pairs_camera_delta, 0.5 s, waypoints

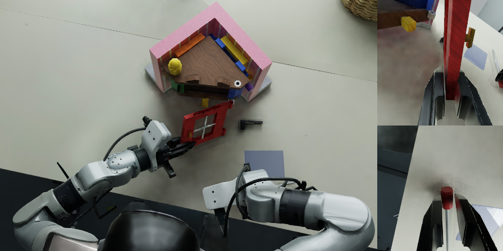R 120 156 906, -3 25 97, -20 -95 24, 14. L 5 35 898, 86 -31 40, 49 68 -54, 9. Camera 936, 0 -25 -97

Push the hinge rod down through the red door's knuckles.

R: position x=-51 y=-121 z=-138 rotation rx=+5.6 ry=-13.4 rz=+12.6 grip=-14 | L: position x=+0 y=+0 z=+0 rotation rx=-0.1 ry=+0.1 rz=-0.1 grip=-9
